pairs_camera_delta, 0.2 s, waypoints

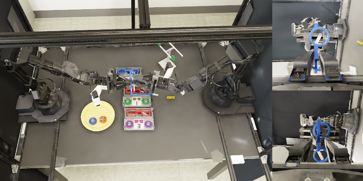R -1 -50 1085, -97 -24 7, -6 50 86, 30. L -28 -35 1074, 99 10 -2, -3 52 86, 7. Camera 1175, 0 -52 -86

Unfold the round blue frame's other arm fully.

R: position x=+0 y=+0 z=-1 rotation rx=+0.1 ry=+0.0 rz=-0.1 grip=-5 | L: position x=+0 y=+0 z=-1 rotation rx=-0.5 ry=-0.4 rz=-0.2 grip=-7
